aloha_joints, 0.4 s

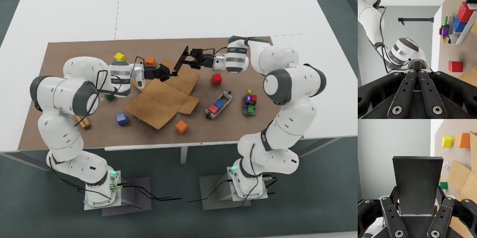R joints -30 19 39 -123 97 113 -52, 577 -84 201, 20 98 -1, 0 -1 -100, 67. L joints -24 15 0 -124 -100 97 -130, 470 -26 200, -12 -99 2, -1 -1 -100, 1. Camera -234 -6 1111, 43 -3 -90, -5 -100 1
[-0.424, 0.268, -0.003, -2.172, -1.753, 1.698, -2.274, 0.01, -0.518, 0.339, 0.680, -2.143, 1.687, 1.969, -0.908, 0.76]

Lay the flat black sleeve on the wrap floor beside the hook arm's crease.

[-0.419, 0.189, 0.002, -2.276, -1.751, 1.692, -2.248, 0.00, -0.510, 0.342, 0.677, -2.137, 1.669, 1.971, -0.898, 0.30]
